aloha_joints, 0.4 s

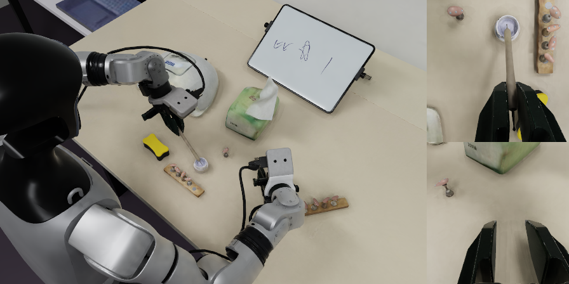R joints -27 -37 0 18 11 22 54, 366 -161 38, 60 64 -47, 73 -69 -1, 26. L joints -77 44 -59 1 -18 51 -69, 296 44 89, -2 -40 -92, -100 6 0, 8. Camera -57 -358 739, 46 39 -80, 63 -77 -1
[-1.346, 0.766, -1.033, 0.010, -0.317, 0.883, -1.196, 0.10, -0.478, -0.643, -0.006, 0.318, 0.199, 0.386, 0.937, 0.32]

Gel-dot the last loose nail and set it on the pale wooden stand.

[-1.373, 0.779, -1.026, -0.005, -0.324, 0.908, -1.223, 0.00, -0.473, -0.632, 0.015, 0.257, 0.195, 0.429, 0.926, 0.34]
